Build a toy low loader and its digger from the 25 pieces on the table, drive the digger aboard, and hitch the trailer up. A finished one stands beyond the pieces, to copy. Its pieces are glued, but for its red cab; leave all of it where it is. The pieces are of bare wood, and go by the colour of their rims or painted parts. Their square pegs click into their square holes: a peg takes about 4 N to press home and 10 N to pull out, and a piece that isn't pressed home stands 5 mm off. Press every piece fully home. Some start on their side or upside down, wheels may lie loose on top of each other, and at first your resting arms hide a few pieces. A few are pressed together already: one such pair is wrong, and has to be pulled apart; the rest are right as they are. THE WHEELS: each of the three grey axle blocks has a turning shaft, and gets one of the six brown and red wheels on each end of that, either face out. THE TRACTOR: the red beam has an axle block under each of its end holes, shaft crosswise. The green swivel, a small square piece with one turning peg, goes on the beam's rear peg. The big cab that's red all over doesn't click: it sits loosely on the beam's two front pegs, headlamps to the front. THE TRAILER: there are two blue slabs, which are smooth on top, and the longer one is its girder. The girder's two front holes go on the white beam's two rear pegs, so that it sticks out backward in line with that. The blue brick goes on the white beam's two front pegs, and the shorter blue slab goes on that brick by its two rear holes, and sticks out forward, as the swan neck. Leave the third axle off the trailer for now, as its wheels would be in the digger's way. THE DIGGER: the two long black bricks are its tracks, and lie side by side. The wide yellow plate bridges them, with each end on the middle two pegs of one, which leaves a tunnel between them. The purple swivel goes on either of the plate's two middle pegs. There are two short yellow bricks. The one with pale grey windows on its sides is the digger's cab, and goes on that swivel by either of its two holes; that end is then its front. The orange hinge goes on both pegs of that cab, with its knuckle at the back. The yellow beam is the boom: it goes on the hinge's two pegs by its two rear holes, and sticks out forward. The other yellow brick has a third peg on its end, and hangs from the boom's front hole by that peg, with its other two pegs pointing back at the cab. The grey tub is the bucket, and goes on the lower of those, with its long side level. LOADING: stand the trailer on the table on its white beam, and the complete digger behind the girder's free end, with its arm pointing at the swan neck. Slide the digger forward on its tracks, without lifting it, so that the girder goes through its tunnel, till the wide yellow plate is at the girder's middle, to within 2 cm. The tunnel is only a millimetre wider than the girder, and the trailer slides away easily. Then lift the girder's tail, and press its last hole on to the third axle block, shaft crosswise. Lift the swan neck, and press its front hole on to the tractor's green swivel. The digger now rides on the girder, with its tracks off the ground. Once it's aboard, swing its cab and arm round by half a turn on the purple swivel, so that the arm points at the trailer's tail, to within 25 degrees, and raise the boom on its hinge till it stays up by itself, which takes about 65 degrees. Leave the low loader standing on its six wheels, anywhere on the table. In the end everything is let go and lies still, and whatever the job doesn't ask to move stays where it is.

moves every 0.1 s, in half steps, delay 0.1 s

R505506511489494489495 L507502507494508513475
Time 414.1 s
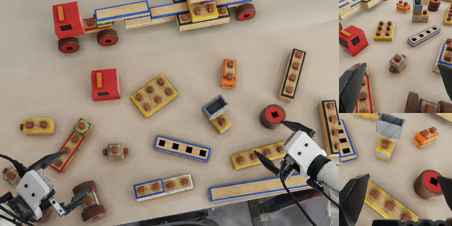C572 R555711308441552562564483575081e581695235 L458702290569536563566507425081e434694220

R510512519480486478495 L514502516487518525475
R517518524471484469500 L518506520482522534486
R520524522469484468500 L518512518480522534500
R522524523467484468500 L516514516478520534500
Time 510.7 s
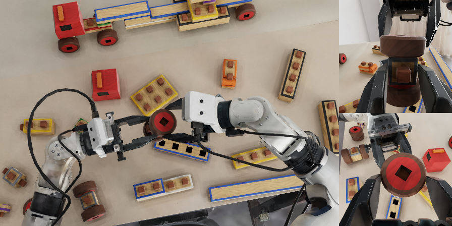C572 R500687310414551505502493600051e571676275 L496695309597497524524512404031e441698252

R504514498494502495490 L506474497509504493490
R504514498496502496490 L506474497509502493490
R504514498494502495490 L506474497511502493490
R504514498496502496490 L506474497511504493490
R504514498496502496490 L506474497511504495490
R504514498496502496490 L506474499509504495490
R504514498494502495490 L506474497511504495490
R504514498494502495490 L506474497511504495490
R502506498498500498490 L506474497511502493490
R500498500500500500490 L506474497511504493490
R500500500500500500520 L506474497511504495490
R500500500500500500520 L506474499509504495490
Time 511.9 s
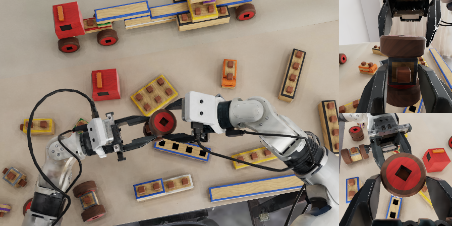C572 R500687310414551505502493600053e571676275 L496694309597496524524512404031e441698252

R500502500498500500516 L506478499507502495490
L502494500
R500496500
R500496498
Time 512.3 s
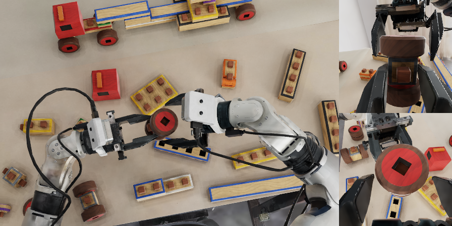C572 R500688310415552505503494600069e571676275 L497691308597493522523515404031e441698253

R500494498
R510488497
R521484496
R543468495
R559456493
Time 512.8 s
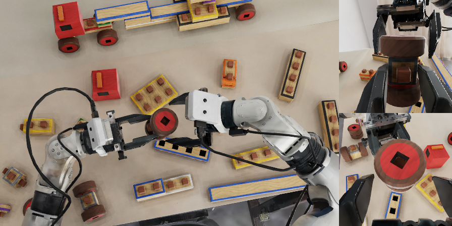C572 R504687310415553506504495600069e573675274 L497691308597493522523515404031e441698253

R541462493
R515476496
R500486498
R500488498
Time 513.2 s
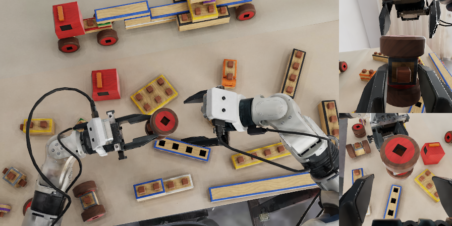C572 R509684309415552505503494600069e576672271 L497691308597493522523515404031e441698253

R500490498
R500490498
R500490500
R500490500
R500490500
R500490498
R500490498
R500492500
R502492500
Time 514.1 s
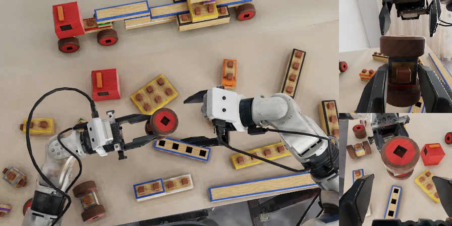C572 R509683309415552505502494600069e576672271 L497691308597493522523515404031e441698253

R502494500
R500494500
R500494500
R502494500
R502494500
R502494500
R502494500
R502494500
R500494500
R500496500
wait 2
Le482476502
Le467452506
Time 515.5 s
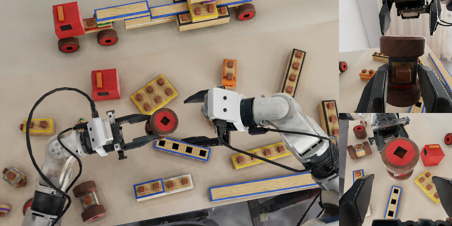C572 R509683309414551505502494600069e576672271 L497691309597493523523515404031e440695253

L502504498e462434514
L502506498e472430519
L500510498
L498512500
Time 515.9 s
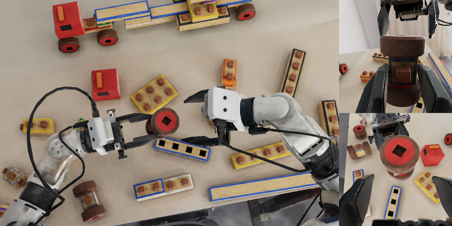C572 R509683309414551505502494600069e576672271 L497690308598494521522517404031e435687255

L498510502
L495504506
L493502505
L493502505
